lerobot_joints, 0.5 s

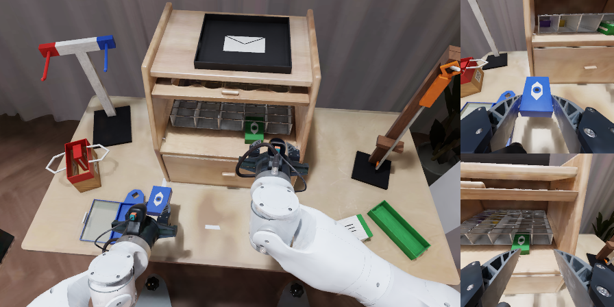R joints -58 -50 37 -126 75 24 -77, 505 -123 249, 92 -6 -39, -6 -100 1, 59. L joints 105 -41 -58 -134 -54 21 53, 380 166 121, 84 -4 -54, -5 -100 -1, 50. Camera 83 -40 821, 56 3 -83, 5 -100 0
{"right_j1.pos": -57.6, "right_j2.pos": -49.7, "right_j3.pos": 36.9, "right_j4.pos": -125.9, "right_j5.pos": 75.3, "right_j6.pos": 23.7, "right_j7.pos": -77.1, "right_grip.pos": 67, "left_j1.pos": 105.0, "left_j2.pos": -40.7, "left_j3.pos": -58.4, "left_j4.pos": -133.9, "left_j5.pos": -53.9, "left_j6.pos": 21.4, "left_j7.pos": 52.6, "left_grip.pos": 57}

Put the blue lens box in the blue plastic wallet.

{"right_j1.pos": -58.3, "right_j2.pos": -57.0, "right_j3.pos": 34.0, "right_j4.pos": -118.2, "right_j5.pos": 69.6, "right_j6.pos": 24.2, "right_j7.pos": -72.4, "right_grip.pos": 68, "left_j1.pos": 115.3, "left_j2.pos": -31.5, "left_j3.pos": -69.1, "left_j4.pos": -130.4, "left_j5.pos": -59.8, "left_j6.pos": 13.7, "left_j7.pos": 45.2, "left_grip.pos": 45}
